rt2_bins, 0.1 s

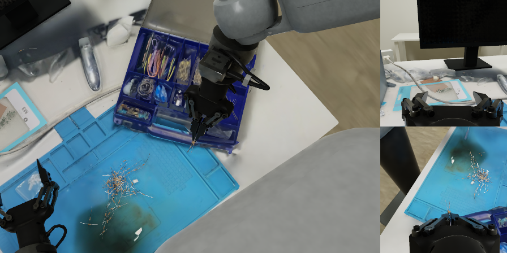R 274 -124 94, -27 44 -86, 87 50 -1, 5. L 409 205 93, 95 -15 -29, -15 -99 2, 89. Camera 112 -5 955, 21 -14 -97, -55 -84 0

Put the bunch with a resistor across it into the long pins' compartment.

0 132 108 126 127 129 140 255 128 128 128 128 128 128 0
